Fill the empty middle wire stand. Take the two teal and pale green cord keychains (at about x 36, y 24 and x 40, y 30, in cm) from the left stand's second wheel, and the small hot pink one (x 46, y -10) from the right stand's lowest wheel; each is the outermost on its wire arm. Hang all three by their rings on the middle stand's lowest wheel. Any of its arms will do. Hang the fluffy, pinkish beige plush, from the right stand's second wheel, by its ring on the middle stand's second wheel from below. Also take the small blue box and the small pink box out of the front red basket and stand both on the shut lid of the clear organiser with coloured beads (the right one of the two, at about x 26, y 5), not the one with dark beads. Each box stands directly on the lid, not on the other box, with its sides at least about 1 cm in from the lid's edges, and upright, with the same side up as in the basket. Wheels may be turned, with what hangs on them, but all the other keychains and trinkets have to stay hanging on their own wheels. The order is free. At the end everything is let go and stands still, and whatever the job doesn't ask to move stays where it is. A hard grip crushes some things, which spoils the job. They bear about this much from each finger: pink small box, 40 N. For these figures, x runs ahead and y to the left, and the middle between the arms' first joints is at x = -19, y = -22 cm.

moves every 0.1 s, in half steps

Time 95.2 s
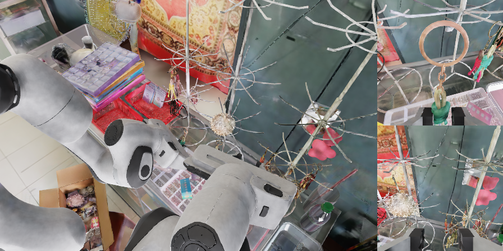C552 R538618320542553574587499451034e481573182 L501679372557573536554499416017e414568323

L522494522503494501500
L525494523503494501500
L521494520
L517490518
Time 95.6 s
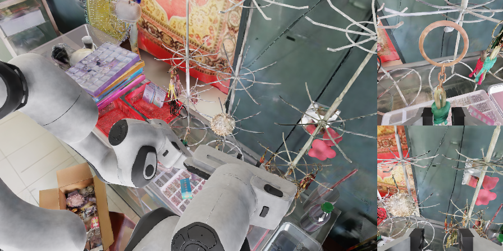C552 R538618320542553574587499451034e481573182 L503680373557574537555499416017e416569324

L513490518
L508488518
L507490517
L509488516
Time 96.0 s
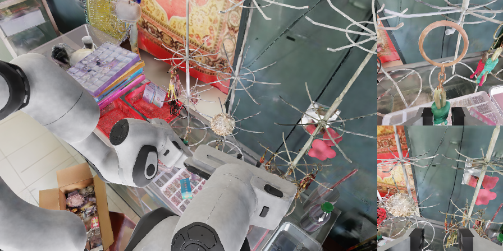C552 R538619320542553574587499451034e481573182 L504680373557574537555499417017e417569324

L508490514
L507492508
L502494503
hold
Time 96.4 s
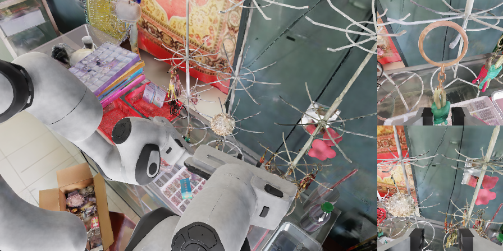C552 R538619320542553574587499450034e481573182 L505679375556573539557500418017e419568324

hold
L496502498
L496504498
L498504497
L498504497
L500504496
L500504496
L500504496
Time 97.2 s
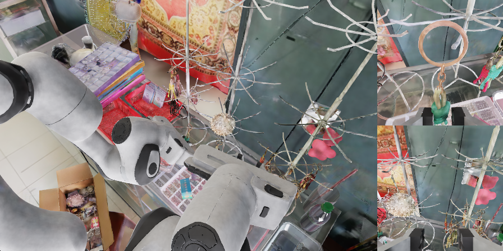C552 R538619320542553574587499450034e481573182 L505679375556573539557500418017e419568323

hold
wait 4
L507502500
L514504501
L520506502
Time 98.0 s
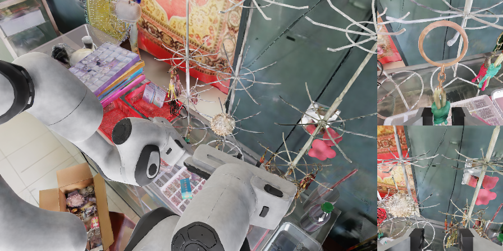C552 R538619320542553574587499450034e481573182 L505679374556574538556500417017e420568323

L522508506
L523506512
L525506515
L526506517
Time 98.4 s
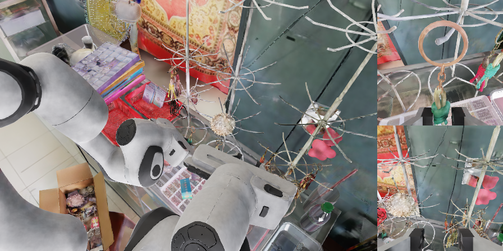C552 R538619320542553574587499450034e481573182 L507681374555574538556500417017e422568324

L526508517
L529508518
L529510518
L523508516
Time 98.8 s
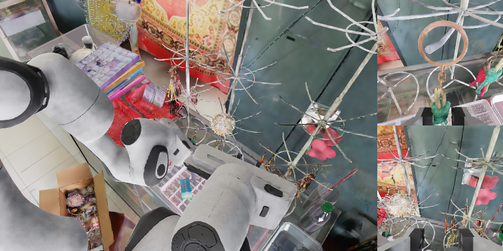C552 R538619320542553574587499450034e481573182 L510681374555574538557500418017e425569325

L523508516
L522510517
L522510517
L522512517
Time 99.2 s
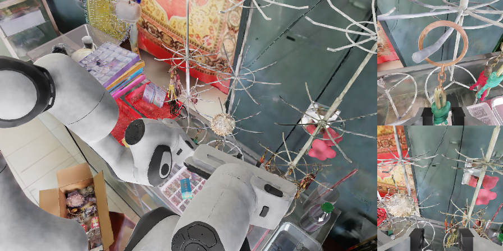C552 R538619320542553574587499450034e481573182 L512682375555574538557500418017e426570326

L521516516
L516514516
L512510514
L510508513
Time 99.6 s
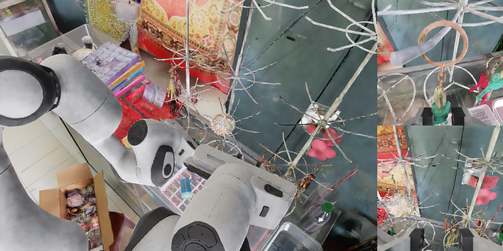C552 R538619320542553574587499450034e481573182 L513684375555574538557499418017e428572328

L508504514
L508504514
L508504514
L508504509
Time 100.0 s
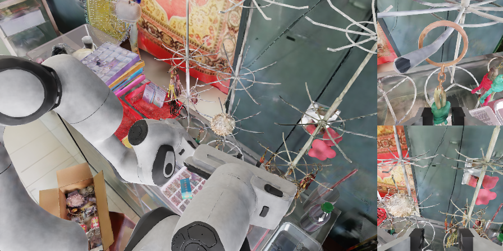C552 R538619320542553574587499450034e481573182 L514684376556574538557500418017e428573329

L506504506
L504502502
hold
hold
